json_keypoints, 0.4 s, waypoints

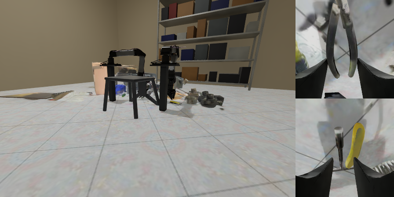R 252 -299 59, 17 12 -98, 98 -16 15, 35. L 247 76 39, 24 -4 -97, -4 -100 3, 52. Camera -979 -711 366, 84 49 -24, 50 -86 1
{"right": {"points": [231.6, -313.1, 176.1, 225.2, -294.5, 54.6, 279.3, -303.4, 63.0]}, "left": {"points": [219.0, 80.9, 155.8, 246.0, 40.2, 40.5, 248.6, 111.7, 38.1]}}

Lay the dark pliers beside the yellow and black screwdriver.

{"right": {"points": [229.6, -310.9, 133.8, 221.0, -285.3, 13.6, 275.7, -294.0, 20.8]}, "left": {"points": [206.5, 91.1, 139.1, 230.2, 63.6, 21.8, 232.6, 115.8, 21.7]}}
